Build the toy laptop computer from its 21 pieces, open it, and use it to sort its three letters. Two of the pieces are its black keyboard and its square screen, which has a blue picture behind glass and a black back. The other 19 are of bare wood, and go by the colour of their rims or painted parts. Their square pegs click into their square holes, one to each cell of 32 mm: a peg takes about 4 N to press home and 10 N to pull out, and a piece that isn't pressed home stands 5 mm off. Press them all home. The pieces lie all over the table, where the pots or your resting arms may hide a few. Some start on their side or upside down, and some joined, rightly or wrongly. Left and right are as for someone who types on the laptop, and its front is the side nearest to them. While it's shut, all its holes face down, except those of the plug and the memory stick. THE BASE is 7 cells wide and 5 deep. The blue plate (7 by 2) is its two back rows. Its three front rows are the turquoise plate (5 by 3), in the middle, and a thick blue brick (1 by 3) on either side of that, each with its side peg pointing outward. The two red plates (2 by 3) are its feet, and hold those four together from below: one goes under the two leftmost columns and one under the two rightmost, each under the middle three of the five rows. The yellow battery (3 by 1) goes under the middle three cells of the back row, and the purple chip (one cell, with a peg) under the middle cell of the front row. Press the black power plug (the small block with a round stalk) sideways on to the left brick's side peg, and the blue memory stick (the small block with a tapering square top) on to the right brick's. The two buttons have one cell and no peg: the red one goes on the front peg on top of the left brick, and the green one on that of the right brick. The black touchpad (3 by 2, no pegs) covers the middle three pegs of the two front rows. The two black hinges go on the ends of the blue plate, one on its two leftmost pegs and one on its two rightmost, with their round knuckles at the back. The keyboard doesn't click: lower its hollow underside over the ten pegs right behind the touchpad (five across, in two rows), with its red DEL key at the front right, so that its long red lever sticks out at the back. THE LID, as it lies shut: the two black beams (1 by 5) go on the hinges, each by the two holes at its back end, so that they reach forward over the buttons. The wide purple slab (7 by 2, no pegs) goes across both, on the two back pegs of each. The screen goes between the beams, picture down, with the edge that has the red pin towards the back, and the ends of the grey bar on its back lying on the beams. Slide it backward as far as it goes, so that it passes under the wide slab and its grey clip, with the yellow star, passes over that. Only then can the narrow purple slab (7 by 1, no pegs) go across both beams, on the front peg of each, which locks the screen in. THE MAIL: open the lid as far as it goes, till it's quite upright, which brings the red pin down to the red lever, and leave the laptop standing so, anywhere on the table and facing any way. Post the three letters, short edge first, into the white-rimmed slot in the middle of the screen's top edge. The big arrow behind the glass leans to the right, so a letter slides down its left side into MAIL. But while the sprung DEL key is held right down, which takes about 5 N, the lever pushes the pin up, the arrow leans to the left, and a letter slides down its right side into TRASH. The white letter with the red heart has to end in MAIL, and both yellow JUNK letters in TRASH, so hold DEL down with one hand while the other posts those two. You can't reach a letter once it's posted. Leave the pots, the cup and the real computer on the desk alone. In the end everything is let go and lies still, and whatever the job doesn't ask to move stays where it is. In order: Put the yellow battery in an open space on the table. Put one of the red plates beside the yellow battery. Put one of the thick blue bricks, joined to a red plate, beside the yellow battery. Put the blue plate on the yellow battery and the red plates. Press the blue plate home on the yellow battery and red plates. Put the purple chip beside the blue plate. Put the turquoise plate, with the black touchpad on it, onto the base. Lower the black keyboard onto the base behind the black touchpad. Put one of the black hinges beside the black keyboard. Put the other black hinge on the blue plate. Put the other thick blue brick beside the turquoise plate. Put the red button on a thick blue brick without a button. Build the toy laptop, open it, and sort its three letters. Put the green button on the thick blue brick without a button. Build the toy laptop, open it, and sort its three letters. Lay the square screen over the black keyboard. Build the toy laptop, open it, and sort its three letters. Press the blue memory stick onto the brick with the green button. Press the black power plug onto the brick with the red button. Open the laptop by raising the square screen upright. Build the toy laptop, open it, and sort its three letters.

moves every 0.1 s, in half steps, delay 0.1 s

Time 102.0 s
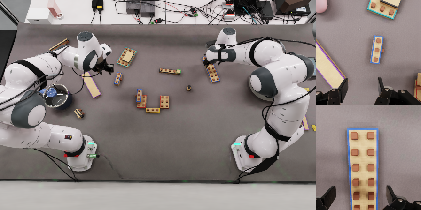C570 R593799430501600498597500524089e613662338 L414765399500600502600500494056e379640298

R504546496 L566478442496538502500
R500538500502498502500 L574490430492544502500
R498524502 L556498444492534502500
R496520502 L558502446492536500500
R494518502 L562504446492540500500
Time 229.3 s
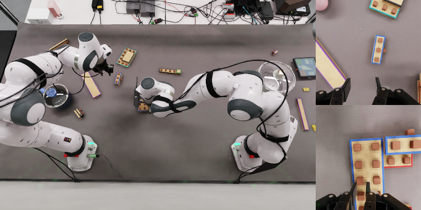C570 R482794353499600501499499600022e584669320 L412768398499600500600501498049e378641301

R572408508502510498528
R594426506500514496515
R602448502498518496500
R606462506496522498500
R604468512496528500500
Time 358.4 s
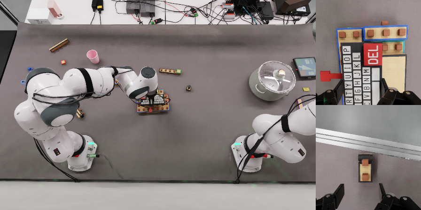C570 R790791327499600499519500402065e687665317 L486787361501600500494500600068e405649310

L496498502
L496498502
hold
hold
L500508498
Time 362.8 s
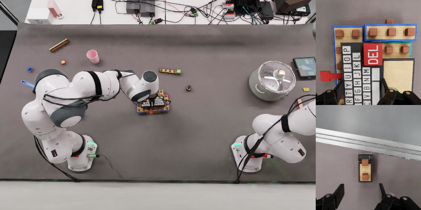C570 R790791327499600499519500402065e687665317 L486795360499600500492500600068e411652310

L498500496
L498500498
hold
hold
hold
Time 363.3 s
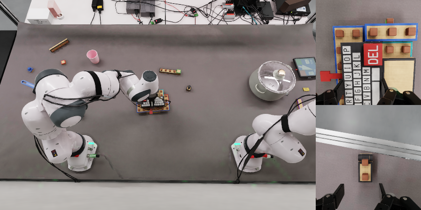C570 R790791327499600499519500402065e687665317 L485795360500600500493500600068e411652310

L494506496
L492512494
L492512494
L492510496
L492508496
L492508496
L492508496
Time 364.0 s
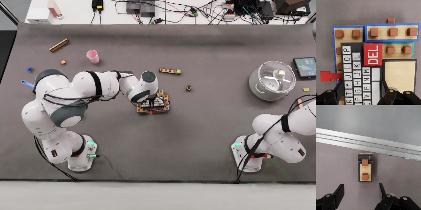C570 R790791327499600499519500402065e687665317 L485796360501600500493500600068e411652310

L490514494498500504490
L488518494e514506494
L492516496e516506492
L498514500500500502490
L498512500
L498512500
L498512498
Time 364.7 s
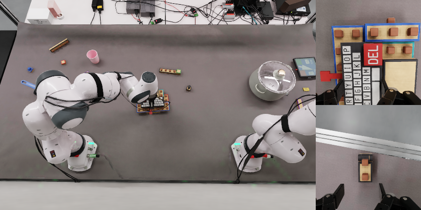C570 R790791327499600499519500402065e687665317 L485796360501600500493500600068e412652309

L498510498
L498510498
L498510498
L498510498
L498510498
L498510498
L498510498
L498510498
L498510498
L498510498
R510508498500500500489 L498510496498500502514
R522514496500500500489 L498508496498500502511
R518526494500500502490 L506480500500500496511
R516536492 L516450506502500492500
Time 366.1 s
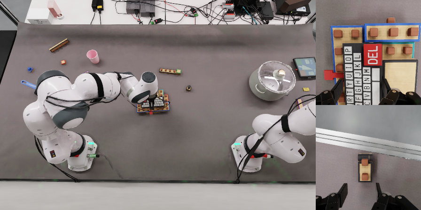C570 R790792327499600499519499402054e688665317 L485798360500600500492500600079e412652309

R516534492 L522436510504500490500
R520536494 L510414508502502492510
R522536498 L494400504500506494510
R522534502 L464404496496516502510
R524534506 L438410492494526508500
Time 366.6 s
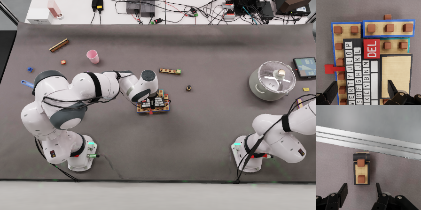C570 R789798325498600498518499402054e689668318 L486791361503600500495500600088e409651308

R524530508 L418426490492536510500
R524524510504500498500 L404440492490544512500
R524518510 L398450496490550512500
R524512510 L398454500490552510500
R522508508 L400456502490552508500
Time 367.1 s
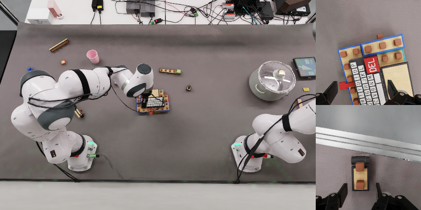C570 R790801325499600498518498402054e691670319 L474786359495600492521509597089e402647307

R520506508 L402456500490552508500
R518508508 L402458500490552508500
R518508508 L402458498490552506500
R518508508 L402460500488552506500
R518508508 L402460500488552504500
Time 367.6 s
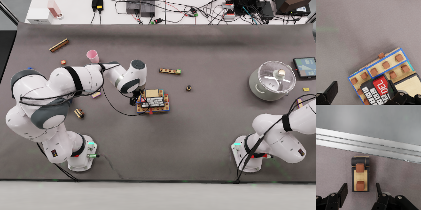C570 R791801325499600498518498402054e691670319 L459785359487598485550520584089e397645307

R518508508 L400462500486552504500
R516508508 L402462500486552504500
R516508504 L400464500486552502500
R510506502 L402466500484552502500
R506504502 L402468500484550502500
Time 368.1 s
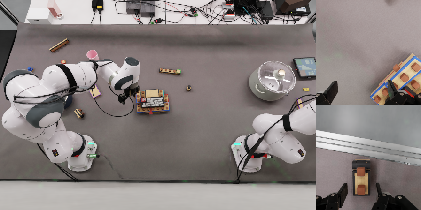C570 R792802326499600499518499402054e692671319 L444784359479595478574530560089e393644307

R504502504 L402468500484550502500
R504502504 L402470500482550500500
R504502504 L402470498482550500500
R502502504 L400470498480550500500
R502502502 L400472498480548500500
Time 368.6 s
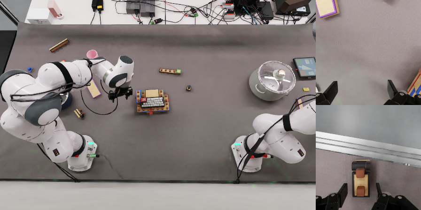C570 R793802326499600499518500402054e692671318 L429785358472592471588537529089e391644308

L402472498478548498500
L402474498478548498500
L400476498476546496500
L400476498476546496500
L400480496476546496500
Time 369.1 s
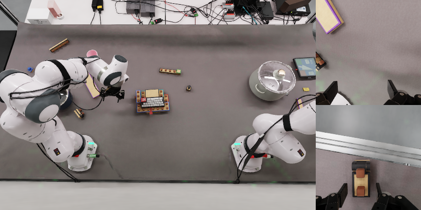C570 R793802326499600500518500402054e693671318 L414786357464587465593536495089e389644309

L400482496474546496500
L400484494474544496500
L400486494472544498500
L398492494470544498500
L396496494468544498500
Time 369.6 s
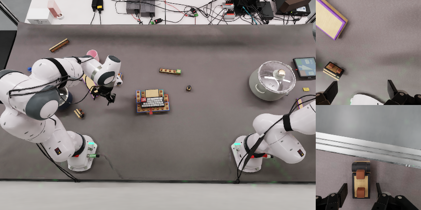C570 R793802326499600500518500402054e693672318 L399787355458581459589528463089e388644311

L392502492468542498500
L390508488466540498500
L416502492476528500500
L418504486476526500500
L420506484476526500500
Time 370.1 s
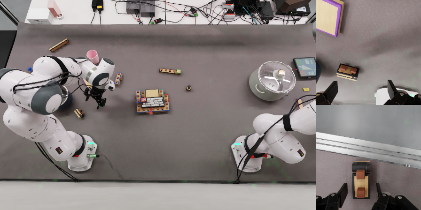C570 R793802326499600500518500402054e693672318 L384790351452574453580514441089e388645314

L420506482476526500500
L424508484480524500500
L432510490484522498500
L442510496490518498500
L450510500494516496500
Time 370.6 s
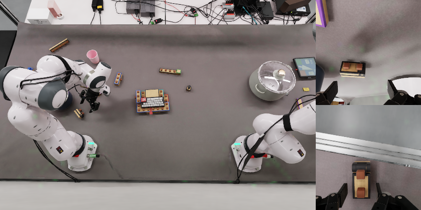C570 R793802326499600500518500402054e693672318 L373793347447567448572503430089e390647318

L460506504496512498500
L466506510500512496500
L472506516504510496500
L474508520506510496500
L474508520506510496500
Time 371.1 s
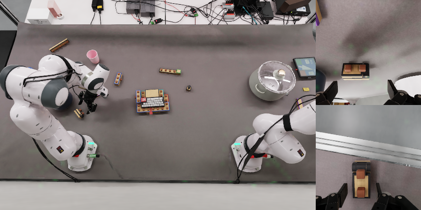C570 R793802326499600500518500402054e693672318 L369796347446567449568500427089e391647319

L476506520506508496500
L478504522508508496500
L482500518506506498500
L482496516506506498500
L484494512504506500500
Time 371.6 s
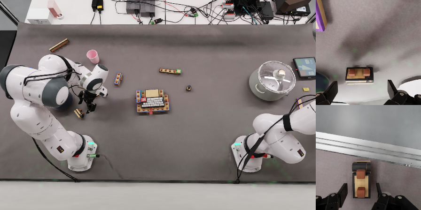C570 R793802326499600500518500402054e693672318 L368797348447569451567499426089e390648320

L484494512504504500500
L484494512504504500500
L484494512504504500500
L484494512504504500500
L484494512504504500500
L488494508
L494494504
L500494500
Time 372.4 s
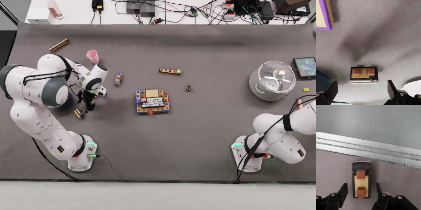C570 R793802326499600500518500402054e693672318 L366797350446569452566500425089e390648320

L504494500
L506494498
L506494498
L506494498
L506494498
L506494498
L506494498
L504494498
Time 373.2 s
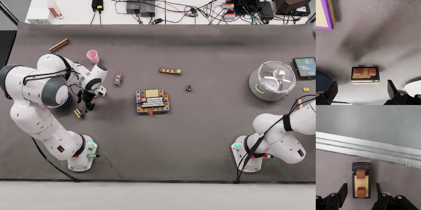C570 R793802326499600500518500402054e693672318 L366797350445569453565500424089e390647320

L502494496
L500496496
L500498498
hold
hold
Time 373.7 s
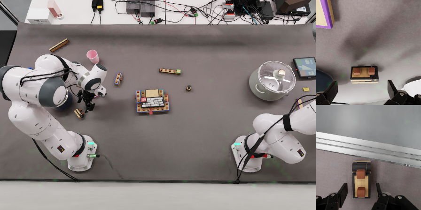C570 R793802326499600500518500402054e693672318 L366797350446570453565500424089e389647319

hold
hold
R500500500500502500460
R500500500500502500460
R500500500500502500460
R500498500500500500463
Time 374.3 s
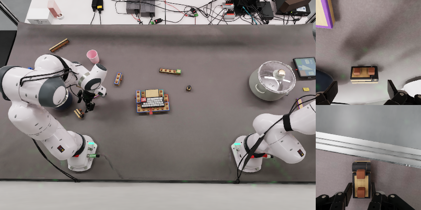C570 R793802326499600500518500402031e693672318 L367797350446570454566500424089e388647319

R500500500500500498470
R500500500500500498470
R500500500500500498470
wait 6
R506470506502502496490 L490506486498500502500
R514442510504502494490 L482512472496500504500
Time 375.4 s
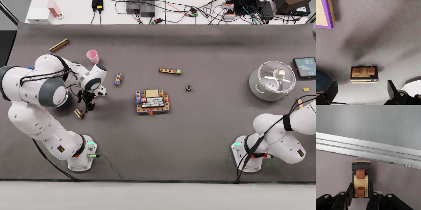C570 R793802326500600500518500402031e692671318 L366797349446570453566500425089e388647319

R512440510504502494490 L482514472496500504500
R506424510506500494490 L482518476
R496416510 L484522486
R488420508504500500490 L484524492
R472416508 L484524494
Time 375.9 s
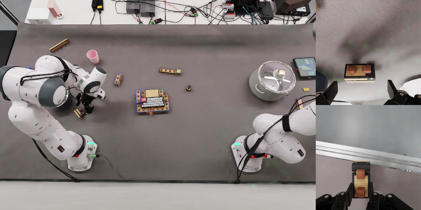C570 R797788329505600504518503402031e688666315 L364798345445568452565500424089e389647319

R460412506500496504490 L482526494
R452412504498494506490 L482526494
R438416506496490506490 L482526496
R428420510496486508490 L482524496
R422426510494486508490 L482524498
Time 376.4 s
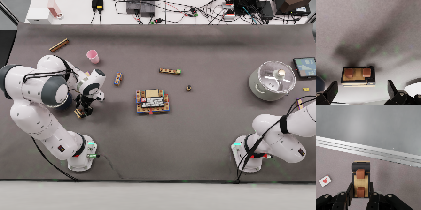C570 R792773332504600508522507403031e680658312 L362801343445568452565500424089e390648321

R416432516494482506490 L484522498
R414438518492478506490 L484522500
R416444520492476504490 L484522500502498500500
R414448524492474504490 L486520502
R412450526492470502490 L486520504504498500500
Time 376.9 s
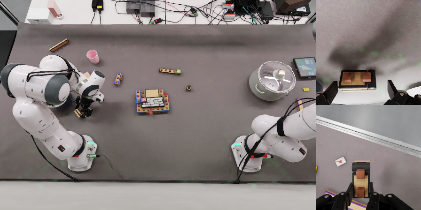C570 R778762338501600508534507406031e670650306 L361804342445569452566500425089e391649323

R416456524492470502490 L488516506
R414458526492468502490 L488514508504500498500
R412460528492466500490 L490512508
R420462524492468500490 L490512508
R418464526492466500490 L490510506
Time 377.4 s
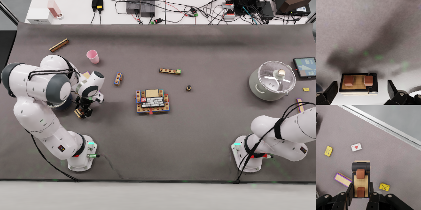C570 R764755346500600507551506414031e660645301 L360805342446570453566501425089e391649324

R416464526492464498490 L490508506
R424468522492466498490 L490508504
R420470522492466498490 L490508504
R418470522492464498490 L492508504
R426472518492468498490 L492508504
